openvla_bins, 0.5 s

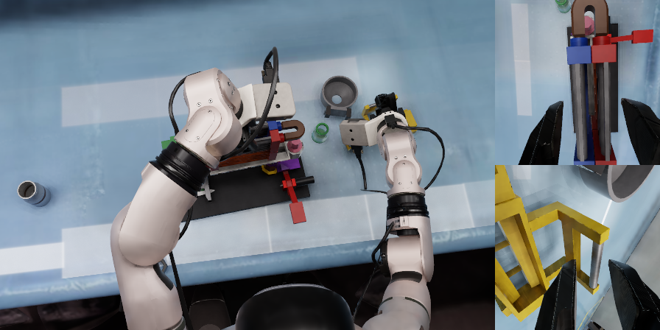R 269 -122 963, 8 -54 84, -29 -82 -50, 25. L -2 -51 750, 24 22 95, 19 94 -26, 47. Camera 952, 0 -28 -96

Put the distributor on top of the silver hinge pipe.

126 128 128 128 128 127 0 128 128 128 128 128 128 147
